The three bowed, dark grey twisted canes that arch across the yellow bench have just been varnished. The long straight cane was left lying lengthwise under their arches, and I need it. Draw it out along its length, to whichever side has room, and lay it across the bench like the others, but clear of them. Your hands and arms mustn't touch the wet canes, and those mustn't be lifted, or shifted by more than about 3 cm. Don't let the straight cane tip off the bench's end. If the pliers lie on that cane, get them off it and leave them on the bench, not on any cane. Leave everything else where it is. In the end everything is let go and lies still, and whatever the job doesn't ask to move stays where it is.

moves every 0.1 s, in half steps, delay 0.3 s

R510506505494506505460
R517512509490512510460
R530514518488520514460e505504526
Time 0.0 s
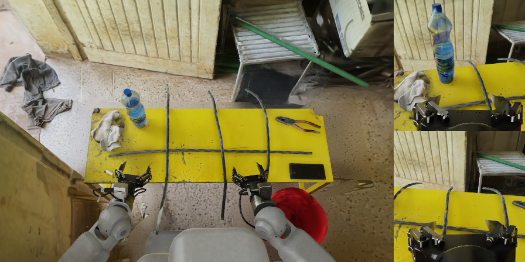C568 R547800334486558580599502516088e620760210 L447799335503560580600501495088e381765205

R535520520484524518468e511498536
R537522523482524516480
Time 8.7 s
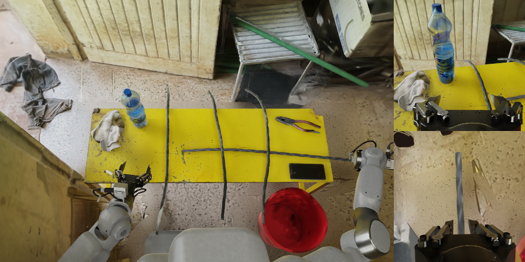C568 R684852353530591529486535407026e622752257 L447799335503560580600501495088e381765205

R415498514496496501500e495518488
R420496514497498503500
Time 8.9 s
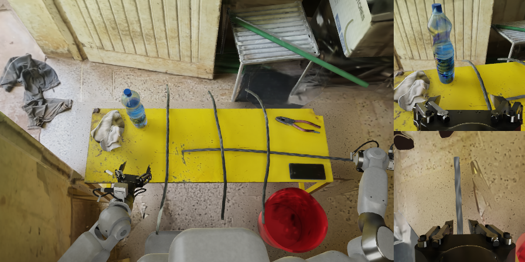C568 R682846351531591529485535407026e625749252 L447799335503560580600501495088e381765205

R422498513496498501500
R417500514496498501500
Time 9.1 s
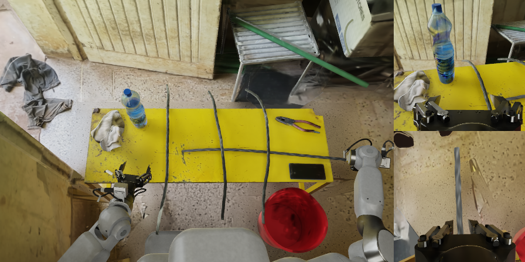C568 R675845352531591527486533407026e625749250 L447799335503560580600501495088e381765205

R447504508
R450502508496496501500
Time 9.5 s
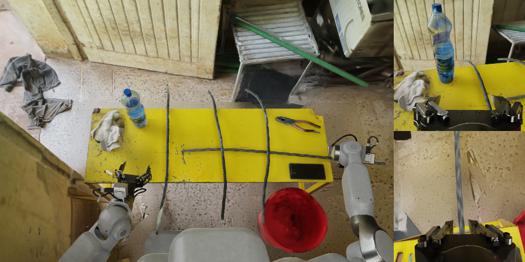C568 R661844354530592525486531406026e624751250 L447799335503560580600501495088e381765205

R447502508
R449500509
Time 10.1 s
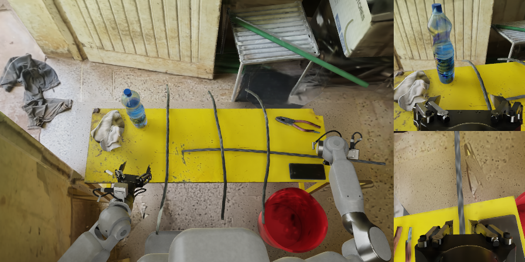C568 R645844356530593522486527405026e622754252 L447799335503560580600501495088e381765205

R440498506494500500500
R419502512494496503500
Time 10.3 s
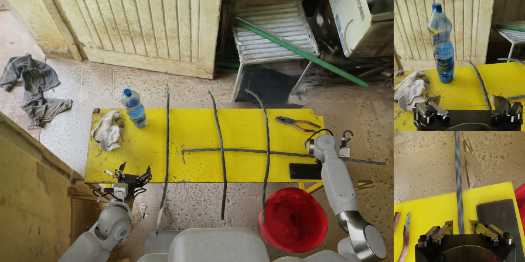C568 R638844357530593521487526404026e621756253 L447799335503560580600501495088e381765205

R452500509
R453498508
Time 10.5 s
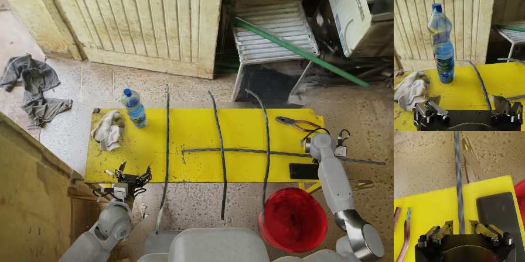C568 R634844357530593520486525404026e619757255 L447799335503560580600501495088e381765205

R439498508496500498500
R417500511494498500500
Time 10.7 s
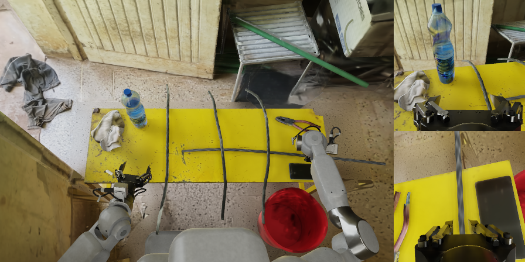C568 R628844358529594518487523404026e618758257 L447799335503560580600501495088e381765205

R450500508e493492522
R459500505e499488520
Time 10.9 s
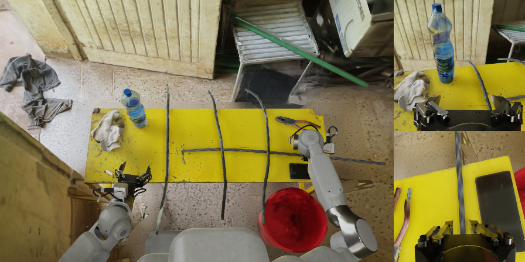C568 R623844359529594518486522403026e616759259 L447799335503560580600501495088e381765205

R462496506497498500500
R452498507
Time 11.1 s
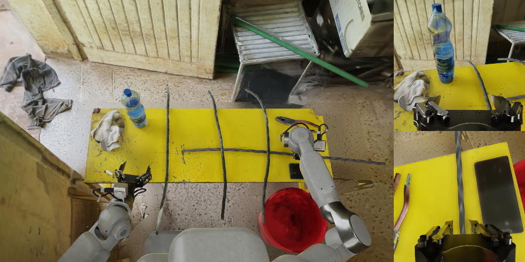C568 R615844360529594516487521403026e614760262 L447799335503560580600501495088e381765205

R462500506
R467500503497500500500
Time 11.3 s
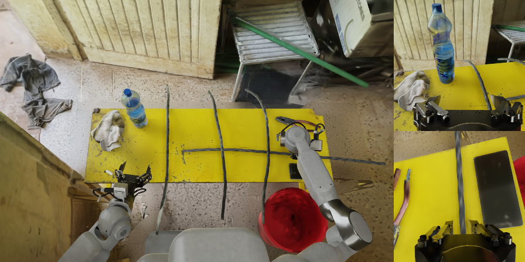C568 R612844360529594516487520403026e614759263 L447799335503560580600501495088e381765205

R477500502e497490517
R484500504e502486514
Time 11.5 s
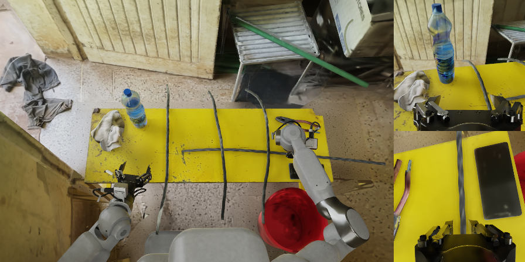C568 R608844361529595515487520403026e613760265 L447799335503560580600501495088e381765205

R490500501
R484500501
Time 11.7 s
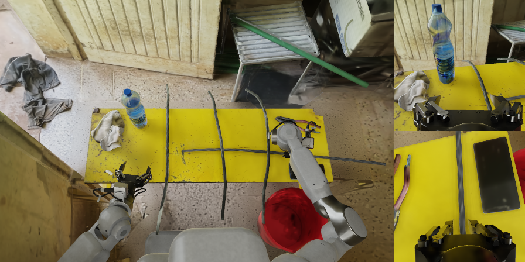C568 R604844362528595514487519403026e612760266 L447799335503560580600501495088e381765205

R482500501
R482500501497498500500
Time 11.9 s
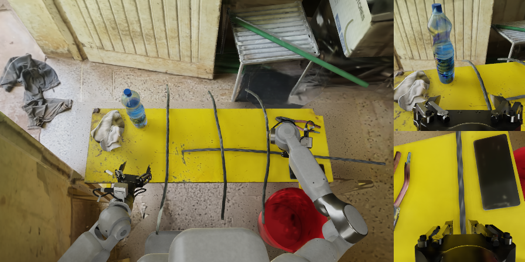C568 R603844362528595514487519403026e612759268 L447799335503560580600501495088e381765205

R483500502e498488515
R490500501e502488511
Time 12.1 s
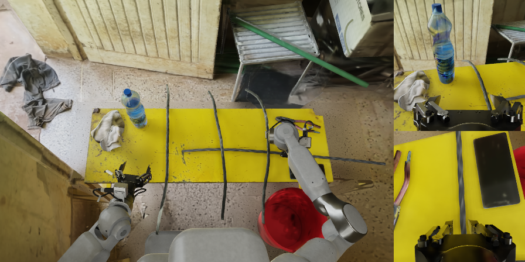C568 R602844362529595514487519403026e612759268 L447799335503560580600501495088e381765205

hold
hold
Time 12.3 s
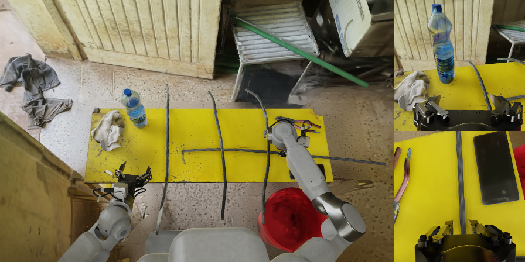C568 R600844362528595514487518402026e611759269 L447799335503560580600501495088e381765205

hold
hold
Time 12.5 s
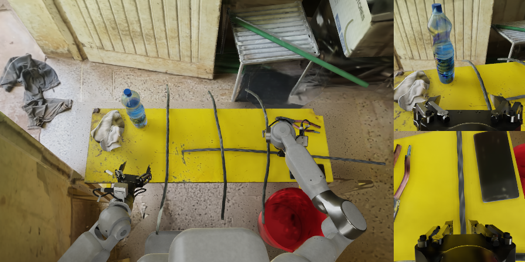C568 R600844362528595513488517402026e612758270 L447799335503560580600501495088e381765205

R506518500
R511536500
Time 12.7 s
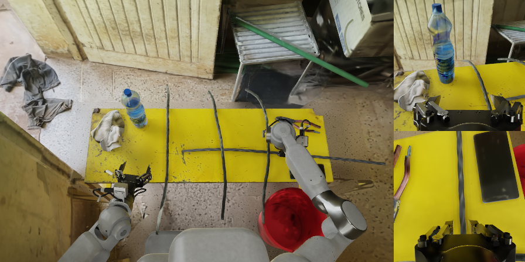C568 R600844362528595513488517402026e612758270 L447799335503560580600501495088e381765205

R512546495497498500500
R512542495
R506526495500498500474
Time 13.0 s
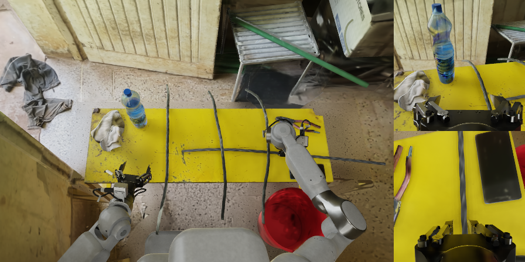C568 R601845363529595514488518402026e611758270 L447799335503560580600501495088e381765205

R500512494500500500474
R499502499499500501485
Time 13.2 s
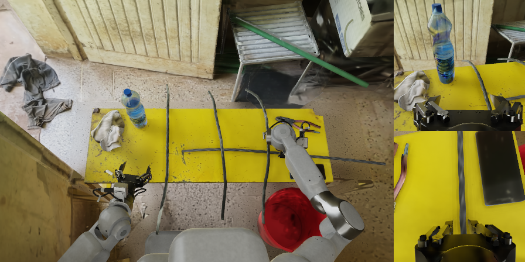C568 R602850363529595514489518402026e610759270 L447799335503560580600501495088e381765205

R499500499499500501489
R499500499500500500489
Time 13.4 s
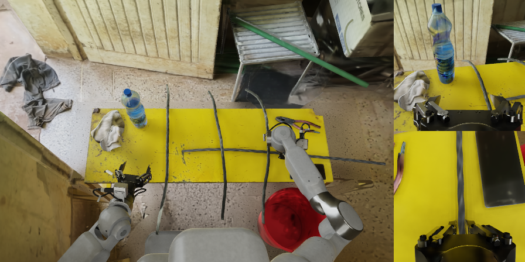C568 R602852362529595514489518402014e610760270 L447799335503560580600501495088e381765205

R499502499500500500489
R527492494501500499490
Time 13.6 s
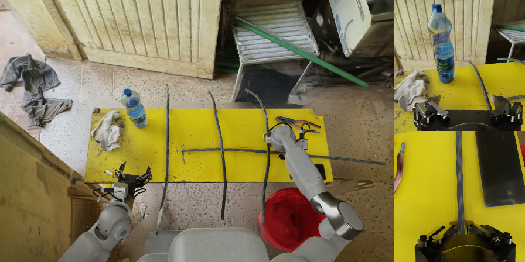C568 R602852362529595514489518402012e610760269 L447799335503560580600501495088e381765205

R556484489502502496490
R574484489503504494490
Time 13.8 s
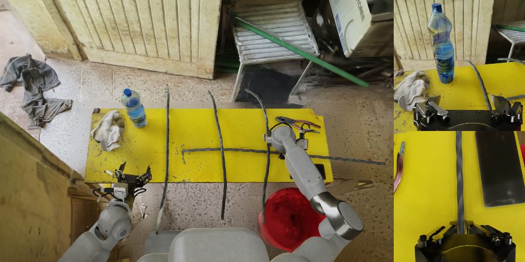C568 R602852362529595514489518402012e610760269 L447799335503560580600501495088e381765205

R570488493
R571492489504502499490
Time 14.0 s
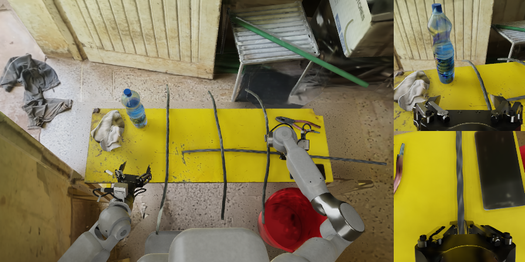C568 R606851361529595514489518402012e612759268 L447799335503560580600501495088e381765205

R551494493
R548496491
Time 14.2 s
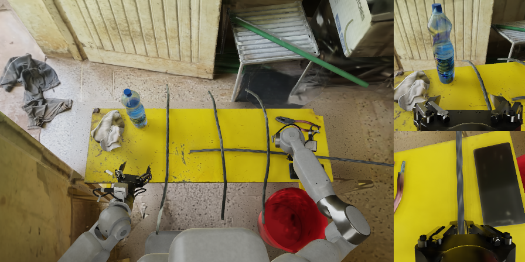C568 R613850360531594514488519402012e614757266 L447799335503560580600501495088e381765205

R558494492504500499490
R581490488504504496490
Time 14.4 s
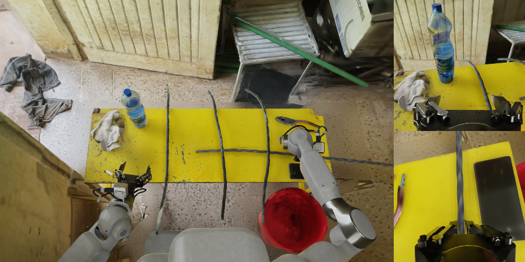C568 R620849359531594516488520403012e617756263 L447799335503560580600501495088e381765205

R551494491
R548494493501502499490
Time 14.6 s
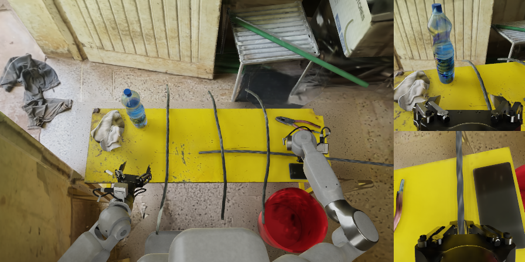C568 R624849358531594516488521403012e618755261 L447799335503560580600501495088e381765205

R561492492504502499490
R580490486504504496490
